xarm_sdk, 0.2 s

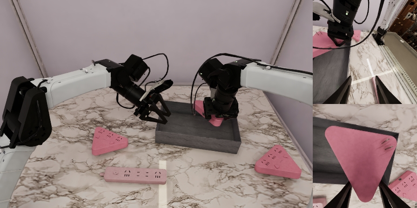R 371 -226 126, 31 -8 -95, -2 -100 8, 57. L 315 -38 180, -35 -81 -47, -93 26 25, 51. Camera -168 -8 632, 77 0 -64, 1 -100 1
right.set_servo_cartesian([371.3, -225.5, 126.4, 175.1, -18.2, 0.5])
right.set_gripper_position(514)
left.set_servo_cartesian([314.6, -37.8, 180.2, 152.0, -58.1, -81.5])
left.set_gripper_position(456)

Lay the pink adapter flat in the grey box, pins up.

right.set_servo_cartesian([369.5, -228.4, 121.1, 174.8, -17.6, 0.6])
right.set_gripper_position(142)
left.set_servo_cartesian([296.2, -34.2, 168.4, 152.7, -59.6, -88.7])
left.set_gripper_position(461)
